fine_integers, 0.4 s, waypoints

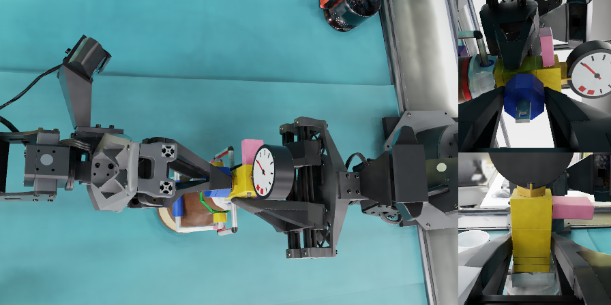R -44 -19 212, 7 99 10, 100 -7 0, 26. L -39 16 221, -7 -100 0, -11 1 99, 29. Camera -114 199 696, 19 -38 -90, -9 -92 37
-4401,-1928,21221,-11795,-10993,-13051,2550,-3877,1627,22104,15648,-1464,323,2927

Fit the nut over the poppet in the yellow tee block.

-4189,-1898,21255,-11820,-10980,-13044,0,-4036,1538,22108,14213,-7804,6544,0
